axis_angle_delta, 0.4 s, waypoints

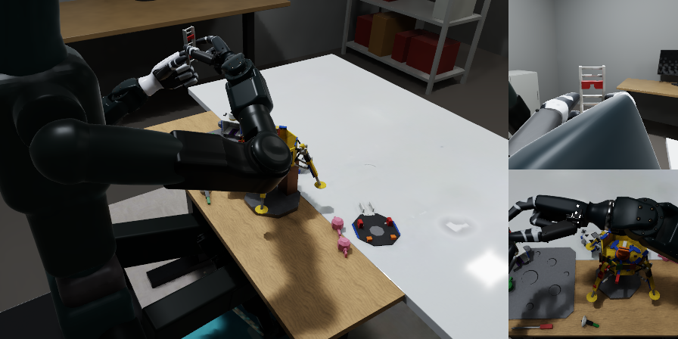R 372 179 388, -41 90 14, 91 41 2, 30, tips -29 55 214, -22 102 208, -28 67 143, -46 80 131, -69 90 130. L 371 181 360, 31 -74 60, 91 41 3, 31, tips 6 67 219, 1 118 214, 16 74 153, 34 84 140, 58 94 142. Camera -34 -789 747, 42 69 -58, 85 -52 -1

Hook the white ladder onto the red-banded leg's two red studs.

right position: 0.0 0.0 0.0; gripper: 5.3; thumb: 0.1 -0.7 0.1; index: 0.1 0.5 0.1; middle: 0.0 0.0 0.0
left position: -0.1 2.8 -0.1; rotation: -0.09 0.93 0.36 2.2; gripper: 0.0
